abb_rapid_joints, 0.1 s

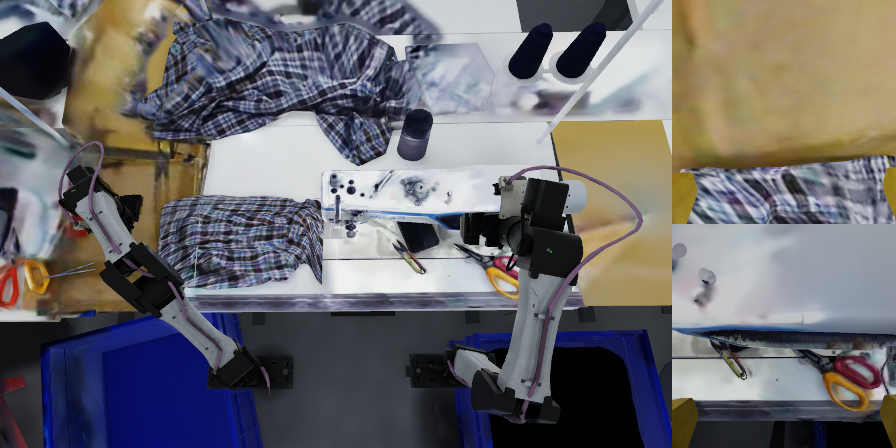R joints -12 76 97 -82 -7 -11, 276 -288 315, 48 2 -88, 1 -100 -1, 94. L joints 41 134 122 -76 -3 -50, 348 557 84, -1 7 -100, 100 0 -1, 94. Camera -3 15 1140, 32 2 -95, -1 -100 -2
T_ROB_R: MoveAbsJ [-11.8,76.5,96.7,-82.3,-6.7,-10.9], vmax, fine, tool0;
T_ROB_R: g_MoveTo 94.4;
T_ROB_L: MoveAbsJ [40.5,134.3,122.0,-75.6,-3.4,-49.9], vmax, fine, tool0;
T_ROB_L: g_MoveTo 94.3;

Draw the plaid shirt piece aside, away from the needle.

T_ROB_L: MoveAbsJ [40.6,134.2,121.5,-75.2,-3.4,-49.4], vmax, fine, tool0;
T_ROB_L: g_MoveTo 94.4;
